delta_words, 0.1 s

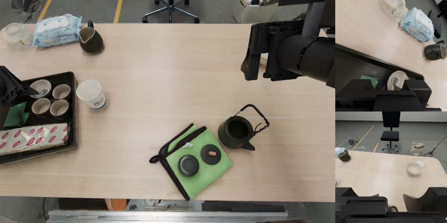R 208 327 269, -9 62 78, 99 0 12, 74. L -460 519 311, 4 80 60, 78 -40 48, 26. Camera 548, -1 90 43, 100 1 0

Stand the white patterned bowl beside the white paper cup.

L left 6 away 7 tipaway 1 ccw 1 tipleft 1 close 1
